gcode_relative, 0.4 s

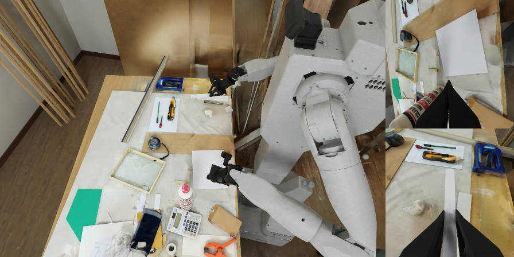R 412 -300 81, 68 21 -70, 32 -95 2, 22. L 308 252 137, 40 -32 -86, -91 -4 -41, 0. Camera 293 750 1195, 12 -57 -82, -98 -22 0

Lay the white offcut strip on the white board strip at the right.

T1 G91 G1 X-1.5 Y-7.3 Z-40.2 A-0.2 B0.0 C-1.4 S16.0
T2 G91 G1 X7.9 Y-59.5 Z-46.3 A9.1 B-15.6 C-7.5 S0.0
